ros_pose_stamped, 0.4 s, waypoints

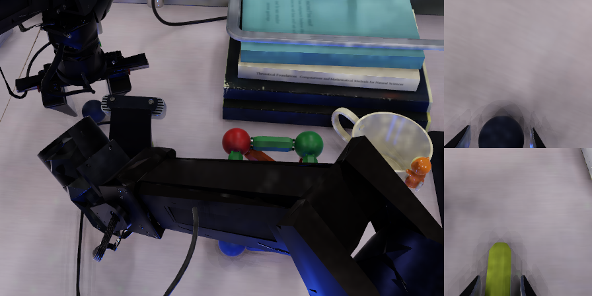R 418 122 13, 80 2 -60, 3 -100 0, 28. L 495 210 26, 16 7 -99, 38 -93 0, 45. Camera -41 -26 609, 63 6 -77, 10 -100 0
right_pose: {position: {x: 0.4179, y: 0.1218, z: 0.0132}, orientation: {x: -0.893, y: -0.014, z: -0.449, w: 0.005}}
right_gripper: {position: 0.0285}
left_pose: {position: {x: 0.4954, y: 0.2099, z: 0.0256}, orientation: {x: -0.978, y: -0.191, z: -0.084, w: 0.018}}
left_gripper: {position: 0.0451}

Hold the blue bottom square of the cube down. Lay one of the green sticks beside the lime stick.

right_pose: {position: {x: 0.4055, y: 0.1013, z: 0.1014}, orientation: {x: -0.888, y: -0.032, z: -0.459, w: 0.019}}
right_gripper: {position: 0.0292}
left_pose: {position: {x: 0.4792, y: 0.1807, z: 0.0809}, orientation: {x: -0.956, y: -0.277, z: -0.096, w: -0.008}}
left_gripper: {position: 0.0461}
